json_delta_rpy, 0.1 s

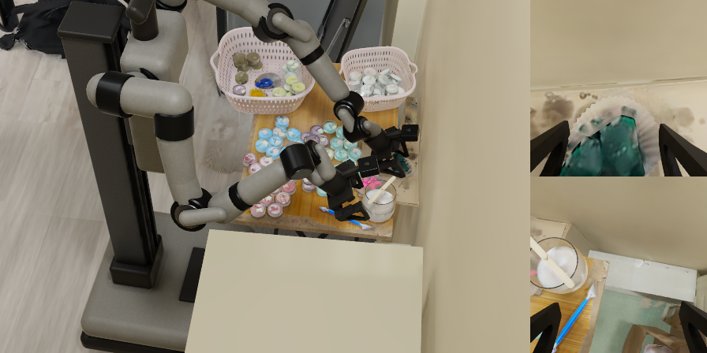R 562 -181 184, 65 17 -74, 26 -97 1, 89. L 655 80 24, 68 -3 -73, -5 -100 0, 67. Base. Camera 559 -1402 1782, -11 61 -78, 98 18 0

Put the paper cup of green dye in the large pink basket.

{"right": {"grip": 1.00}, "left": {"position": {"x": -1.5, "y": -1.6, "z": 0.0}, "rotation": {"roll": -0.2, "pitch": 0.2, "yaw": -0.3}, "grip": 0.73}}
